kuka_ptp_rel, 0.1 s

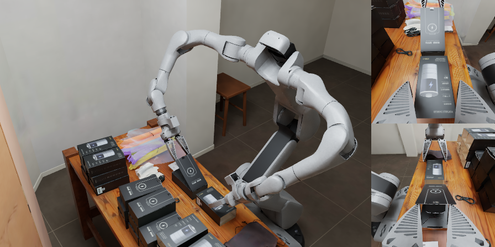R joints 59 -73 -157 -96 43 23 43, 374 -192 152, -3 70 -71, 100 4 0, 67. L joints -37 73 134 -111 -38 -2 -29, 364 111 96, 2 -66 -75, -100 -4 0, 113. Base. Head 0 49. Camera 1180 1017 1353, -47 -68 -56, -83 56 0

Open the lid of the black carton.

R: PTP_REL {A1 1.46, A2 -0.59, A3 -0.45, A4 -1.37, A5 -0.15, A6 -1.24, A7 0.24}
R: GRIP(66.3)
L: PTP_REL {A1 -1.05, A2 -0.50, A3 0.73, A4 0.20, A5 -0.19, A6 -0.35, A7 0.24}
L: GRIP(114.5)
